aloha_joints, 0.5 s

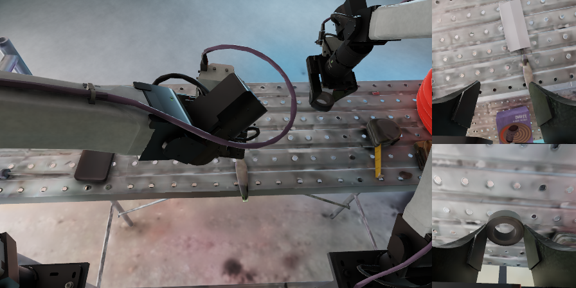R joints 1 121 85 -35 -2 -2, 439 -320 71, 34 4 -94, 5 -100 -2, 60. L joints -66 101 68 -22 -40 -42, 251 -8 155, 76 -14 -63, -19 -98 -2, 86. Camera -82 2 598, 58 -4 -81, -4 -100 1
[-1.151, 1.761, 1.179, -0.381, -0.697, -0.728, 0.98, 0.012, 2.103, 1.490, -0.609, -0.033, -0.031, 0.69]

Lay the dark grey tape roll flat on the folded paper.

[-1.151, 1.761, 1.179, -0.381, -0.697, -0.728, 0.99, 0.178, 2.095, 1.535, -0.651, 0.051, 0.149, 0.21]
